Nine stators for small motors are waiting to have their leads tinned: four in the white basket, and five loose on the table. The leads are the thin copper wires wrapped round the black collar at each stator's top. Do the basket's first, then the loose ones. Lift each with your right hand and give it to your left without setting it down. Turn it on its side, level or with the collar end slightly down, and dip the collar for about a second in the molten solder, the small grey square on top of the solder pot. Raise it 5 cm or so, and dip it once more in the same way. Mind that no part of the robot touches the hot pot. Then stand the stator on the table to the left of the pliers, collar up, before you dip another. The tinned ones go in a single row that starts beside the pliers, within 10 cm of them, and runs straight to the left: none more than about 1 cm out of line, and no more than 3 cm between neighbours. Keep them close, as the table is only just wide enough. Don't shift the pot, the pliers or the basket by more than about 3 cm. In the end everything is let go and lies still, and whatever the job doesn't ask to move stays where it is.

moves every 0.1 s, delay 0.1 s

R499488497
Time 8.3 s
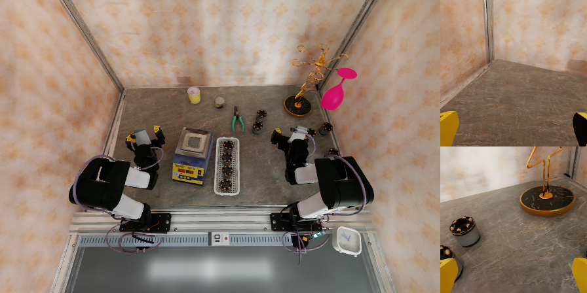C561 R578688372513524596597515483093 L417678369465505594594494535093

R499476495
R486460483498496499479
R474452473496492499479
R465468468491489498489
R467492467486489496500
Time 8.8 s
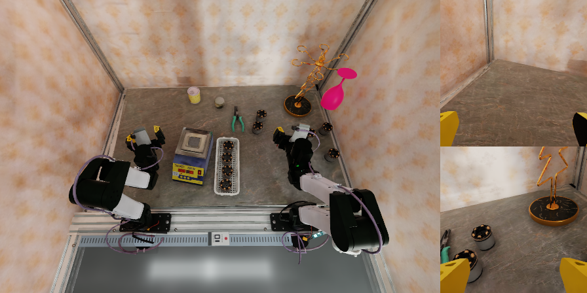C561 R572673366506521598598516490073 L417678369465505594594494535093

R470515468481490495500
R480518475483494495500
R480507476488494496500
R477499475491494497500
R472494472493493498500
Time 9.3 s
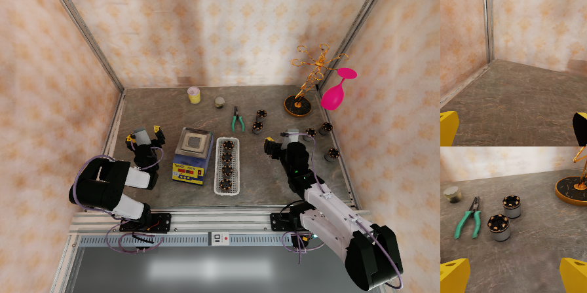C561 R560676354492538592599510505073 L417678369465505594594494535093

R480493478495496499500
R482495479495497499500
R481498477494497498500
R474496474494495499500
R482493480497498500500
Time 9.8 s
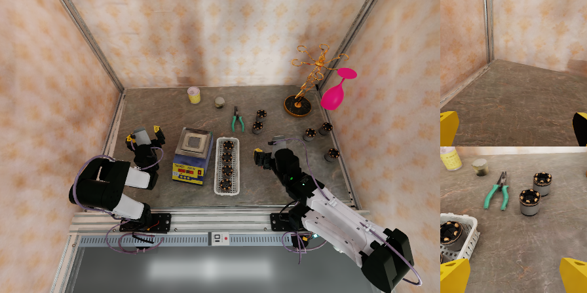C561 R547679343480548585598508519073 L417678369465505594594494535093

R484494481497499500500
R482496479497499500500
R475495476496496500500
R482494483497499500500
R483497484497500500500
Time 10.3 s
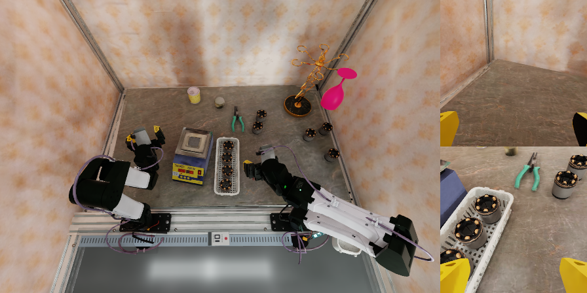C561 R535680332470554578595508531073 L417678369465505594594494535093

R481501481496500499500
R475502476495497499500
R482498484497500500500
R482497486497500501500
R482498486497500501500
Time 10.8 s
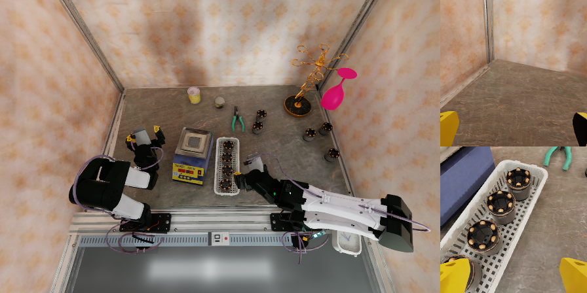C561 R525685323465562570592507539073 L417678369465505594594494535093

R478497484497498501500
R480496486498499502500
R485495490499500502500
R488494493500501502500
R489493496501501501500
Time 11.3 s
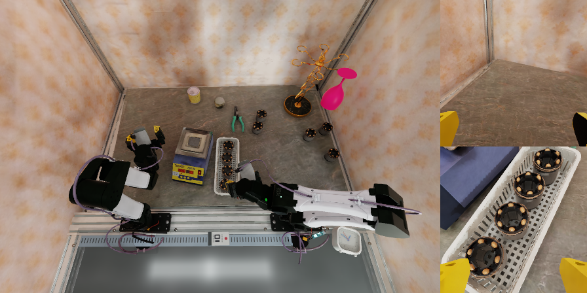C561 R517688316461567563589509545073 L417678369465505594594494535093

R490492497501501501500
R491492498
R492492499501501502500
R492492498
R491491498501501502500
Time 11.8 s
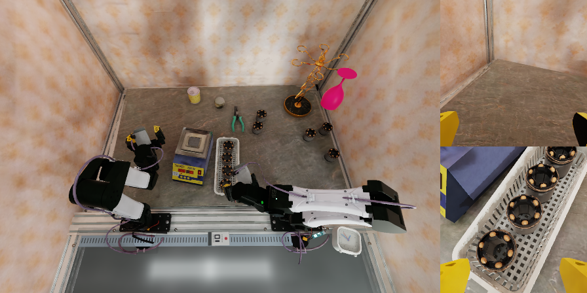C561 R515689313460569561588509547073 L417678369465505594594494535093

R491491499
R493490501502502502500
R495490502502502502500
R495490502502502502500
R496489503502502502500
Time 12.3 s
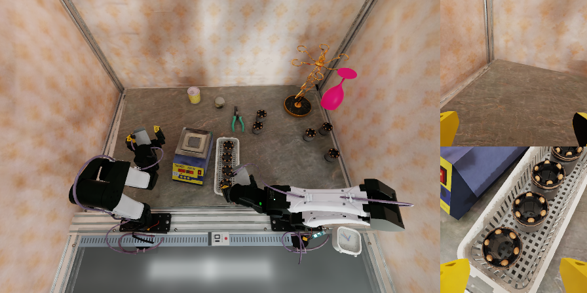C561 R513689312460569560587510548073 L417678369465505594594494535093

R496490503502502502500
R498492503502502501500
R501496502
R502499502
R502500501
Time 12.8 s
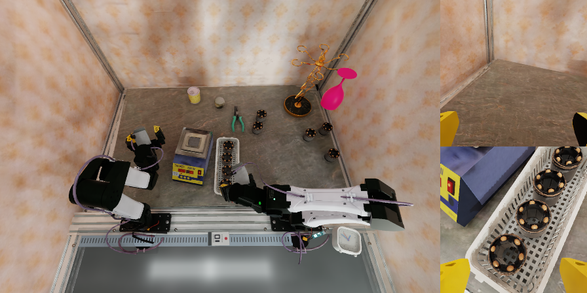C561 R512687312459568561588511547073 L417678369465505594594494535093

hold
hold
hold
hold
hold
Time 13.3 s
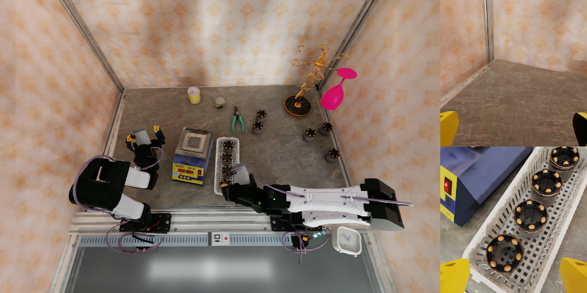C561 R512687312460568562588510546073 L417678369465505594594494535093

R494506502499502499500
R488513504498504497500
R485519505497505495500
R485520506496506495500
R487516505497506497500
R489514505497505498500
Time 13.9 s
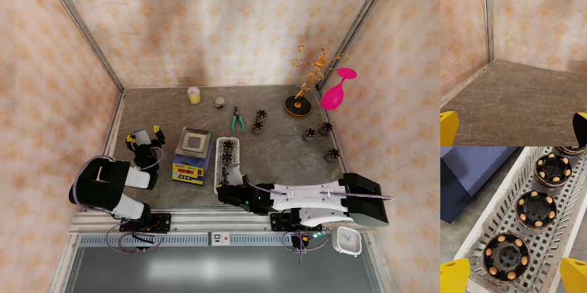C561 R508694313470574560591503542073 L417678369465505594594494535093

R494514504498505498500
R496514504498504498500
R497513503498504498500
R498512503498504499500
R498507503499503500500
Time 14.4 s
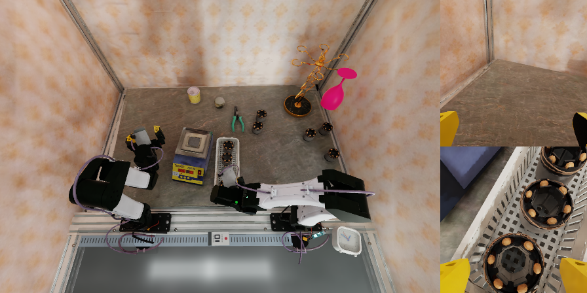C561 R506700314477577559592498539073 L417678369465505594594494535093

R499504502
R500503502
R500503501
R500503502
R500503502
R500503501 L503506501497502500500
R500503501 L506512501494504501500
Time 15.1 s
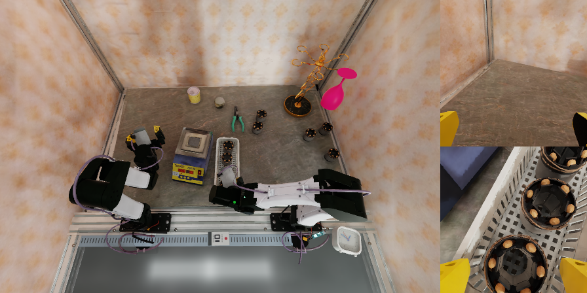C561 R506701314478577560593499537073 L417679369465505594594494535093

R500503501499500500460 L513515501490509502484
R501503500499500500460 L520515500488514503484
R501502500499500500460 L527505498489521504492
R500501499499499500460 L532494497490525505500
R502495498500498502460 L536490496490528506500
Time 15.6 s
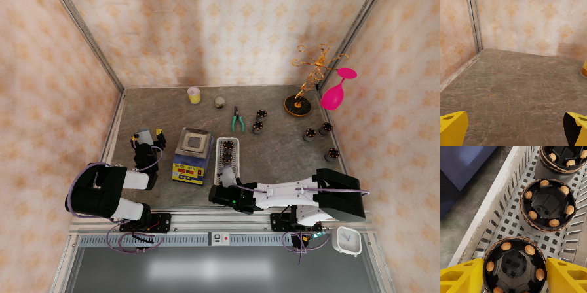C561 R506701315478577560593498536049 L422681369477513596597498524078

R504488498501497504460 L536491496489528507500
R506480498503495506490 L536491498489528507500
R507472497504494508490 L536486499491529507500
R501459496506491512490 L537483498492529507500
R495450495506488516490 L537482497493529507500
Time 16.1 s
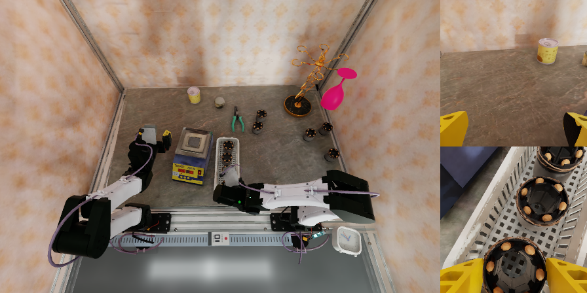C561 R508698313473576559592502540049 L434676367507522597600504492078

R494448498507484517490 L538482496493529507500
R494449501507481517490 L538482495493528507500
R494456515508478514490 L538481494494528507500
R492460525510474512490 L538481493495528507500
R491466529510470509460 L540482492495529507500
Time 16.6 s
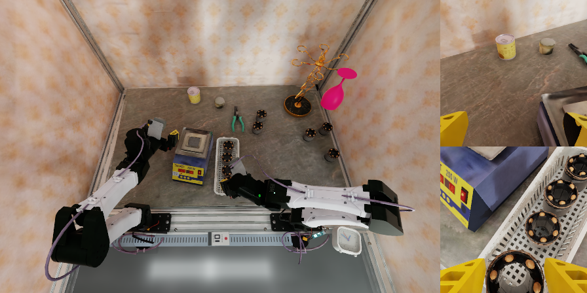C561 R508682317451567556583516554030 L446670367534532588592509461078

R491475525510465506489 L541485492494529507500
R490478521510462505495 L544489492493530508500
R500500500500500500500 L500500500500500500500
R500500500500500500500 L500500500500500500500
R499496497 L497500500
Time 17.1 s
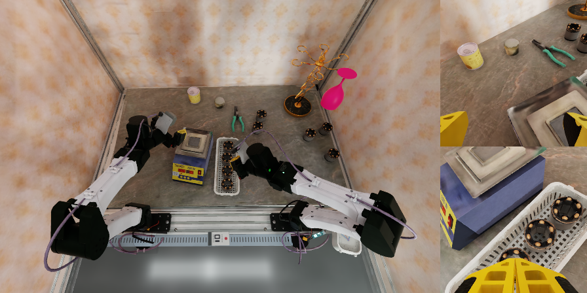C561 R511679329440564548571516568000 L456667366552540576579511440078

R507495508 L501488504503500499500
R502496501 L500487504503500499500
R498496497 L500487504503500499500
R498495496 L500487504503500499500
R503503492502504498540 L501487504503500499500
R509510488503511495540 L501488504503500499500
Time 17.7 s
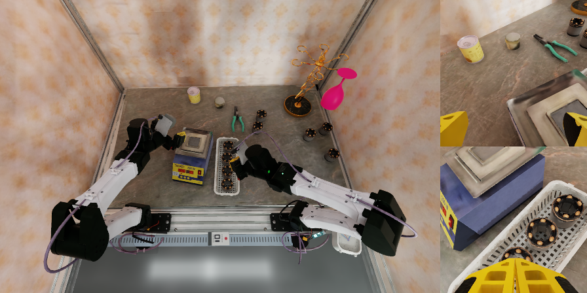C561 R512679330441564550574516565008 L456668365551541576580511441078

R512519479502517494540 L500491503
R516523476501520494529 L500495501
R519523480501521494521 L500497500
R520518487502520496507 L500498500
R517514491501517497500 L500498500
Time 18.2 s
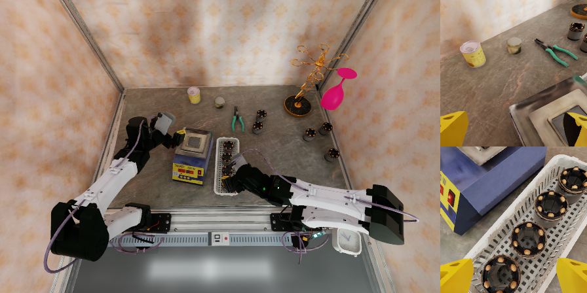C561 R511686320451567556581510558068 L456666366551539577580511441078

R514514493500514497500 L500498500
R511513493500511497500
R510514494499508497500
R510512494500507497500
R510512495500506497500
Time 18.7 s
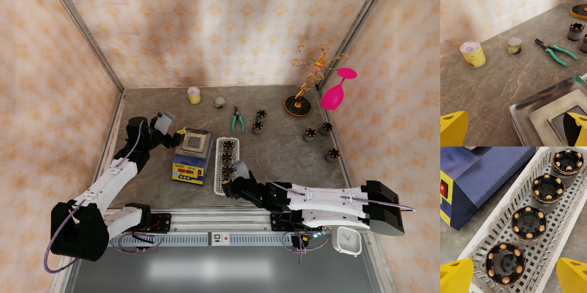C561 R512688316457567560586511549068 L456666366551539577580511441078

R509513494500505496500
R510513494499505496500
R510512496500504496500
R510510498500504496500
R511509500501504495500
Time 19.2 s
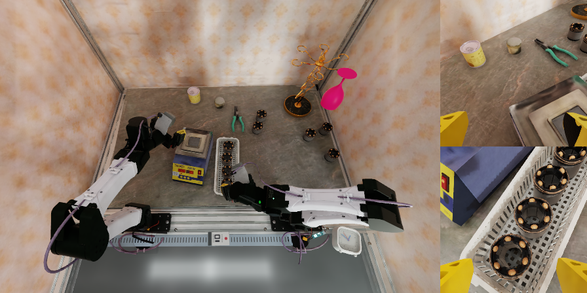C561 R512690313458568560587513547068 L456666366551539577580511441078

R511508500501503495500
R510507500502503495500
R509506501502502496500
R508506501501502496500
R507505501501502497500
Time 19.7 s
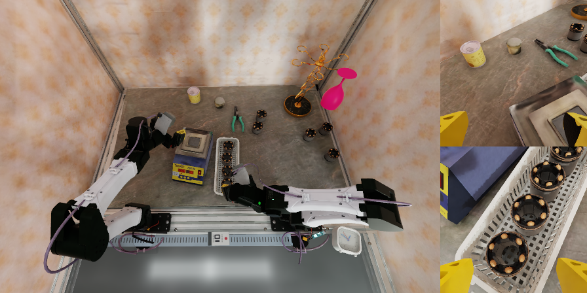C561 R513691313460568561588511546068 L456666366551539577580511441078

R504503501
R502501500
hold
hold
hold
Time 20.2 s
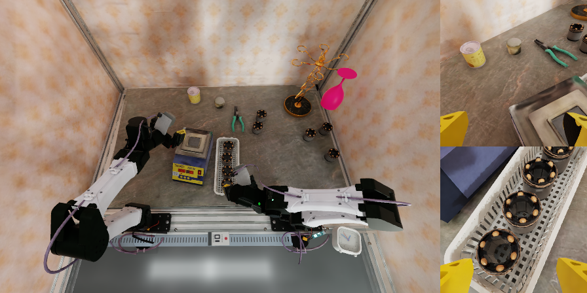C561 R514692313463569562589508544068 L456666366551539577580511441078

hold
R492505501498501498500
R486511502496502496500
R480513504495503494500
R474507505496504497500
R476503505496504500500
R484508504496504499500
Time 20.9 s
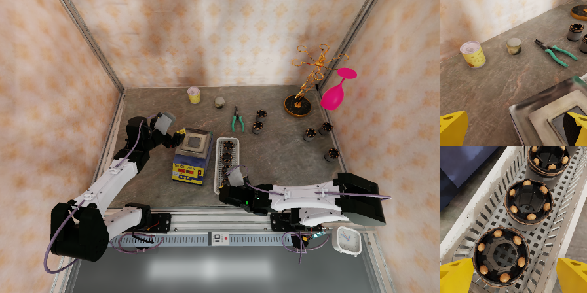C561 R511699314472575560591500542068 L456666366551539577580511441078

R488506503497504500500
R489508502496503499500
R493506501496502500500
R496505500496502501500
R497504498496501501500
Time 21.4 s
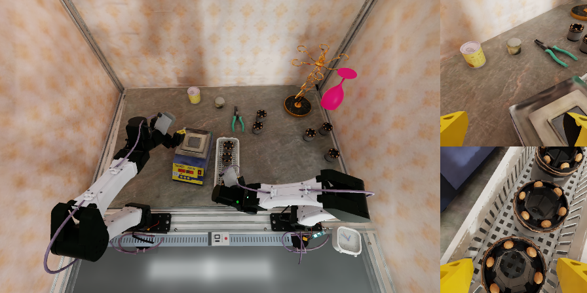C561 R508701315477576561592497539068 L456666366551539577580511441078

R497504498496501501500
R497504498496501501500
R497504498496501501500
R497504498496500501500
R498504498497500500500
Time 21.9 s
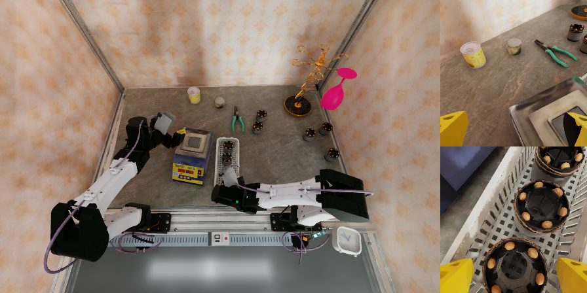C561 R507701315477576561593498538068 L456666366551539577580511441078

R499503498 L500501500
R500503498 L501502499
R501502498498499500460 L503503497498502501500
R501502498498499500460 L506505496497504501500
R501501499499499500460 L510506494495507501500
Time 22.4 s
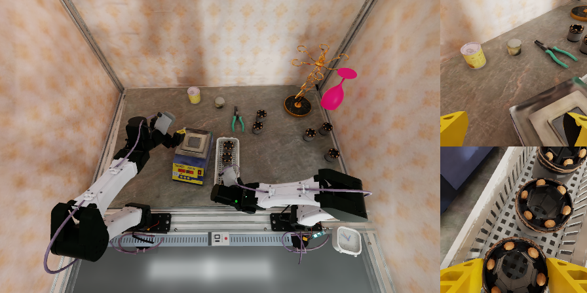C561 R507702315477577560593499537049 L456665366552538577580511441078

R500500499500499500460 L514509492493509502500
R500494498501497501460 L518512491491512504500
R500487498502496503460 L521517490490514505500
R500478498503494505490 L524521490489515506500
R501470497505493508490 L525523489488515507500
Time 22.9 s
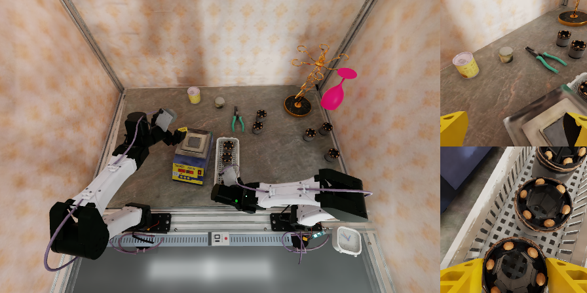C561 R507702315476578558593500538048 L460661366558538572574512434078

R497457496507490513490 L524522489488515507500
R491445497509488518490 L523520489489515507500
R488439502510485520490 L523521488489515507500
R487438507511482521490 L523522488489515507500
R489445520512478517490 L523522488488515507500
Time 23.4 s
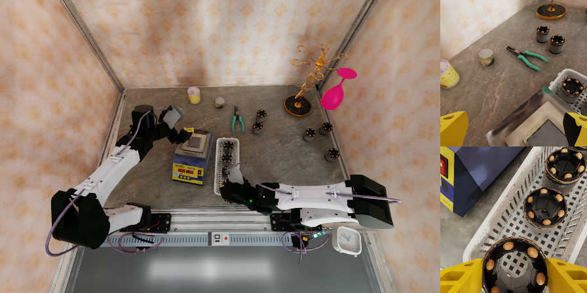C561 R508692311459574553586512549048 L468660366567543561563512423078

R488449532514475515490 L523521487488515507500
R486451540516473514490 L523521487488516508500
R483450539518469514490 L522522486488516508500
R480448537519467515490 L521523485488516508500
R478444538520466516490 L521523484488516508500
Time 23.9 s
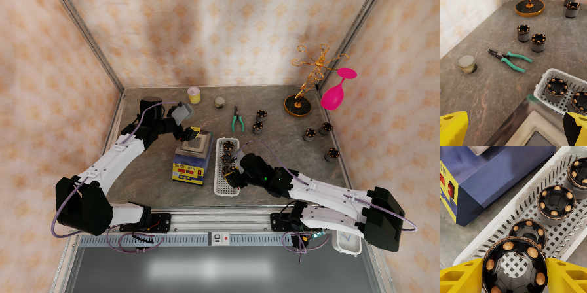C561 R513687323444572541572519567048 L476659366573549549550512414078

R474440538520464517490 L521522484488516507500
R473440529521471517490 L516523485489512506500
R474440526521470517490 L515523484489512506500
R480445528519470515490 L517522485489513507500
R484447537517469514490 L521519488490514507500
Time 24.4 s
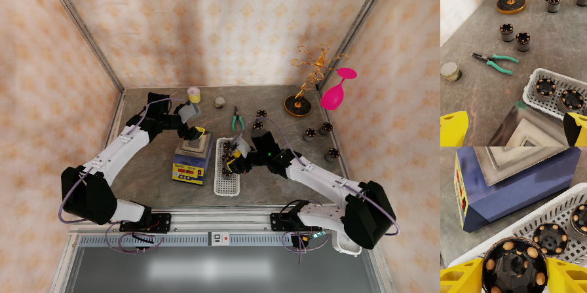C561 R511681334428565522548524585048 L482659365576553538538511408078

R491450540517471513490 L522518489490515507500
R492454532515469512490 L521519488490515507500
R492457527516471511490 L519520487490514507500
R492461524516474510490 L517521486490513507500
R494465519515478509490 L514523485490512507500
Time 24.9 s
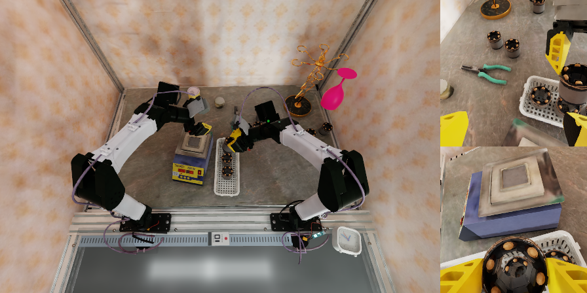C561 R510672351418558505521522595048 L490656367578556528525513404078

R495469513514483508490 L510523485489510506500
R495472510514487507490 L509523486490508506500
R494473509513489506490 L508523486490508505500
R494473511513491506490 L509522487491507505500
R494474513513493506490 L508522488491507505500
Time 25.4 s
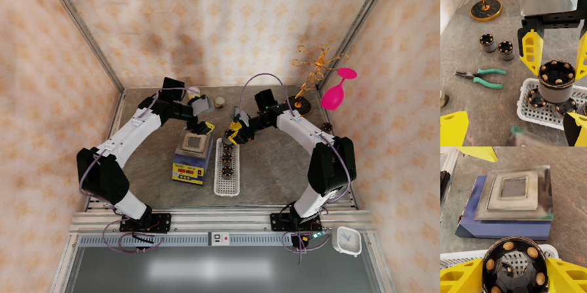C561 R510669357417555497507516598048 L493655367579558522518513403078

R495475511513494506490 L507522489491506505500
R495475511512494506490 L507522489491506505500
R494475512512494506490 L507523489491506504500
R494475512512494507490 L507523488491506504500
R495476509511495506490 L506523488491506504500
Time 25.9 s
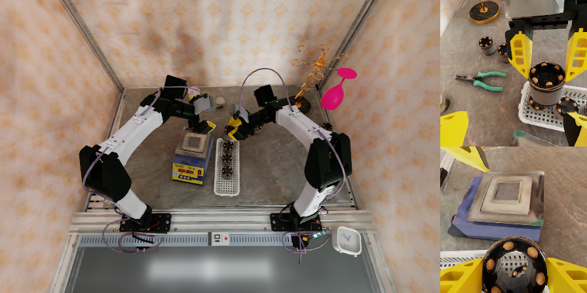C561 R510667361417555497504511599048 L494655367579558521516514402078

R495477506510495506490 L506523488491505504500
R495477504509496506490 L505523488491505504500
R495477504509496506490 L504523487490505505500
R495477504508496506490 L504523487490505505500
R495477504508496506490 L504523487490504504500
